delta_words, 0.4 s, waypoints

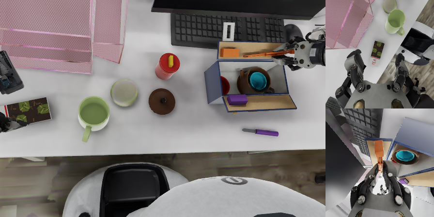R 514 701 342, -43 85 31, 16 42 -89, 11. L -169 659 141, 49 82 31, 54 0 -84, 88. Camera 851, 23 95 22, 97 -24 0

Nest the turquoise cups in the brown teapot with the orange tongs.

R right 3 down 2 away 3 tipnear 3 cw 4 tipleft 1 close 7 L right 0 tipaway 0 open 1
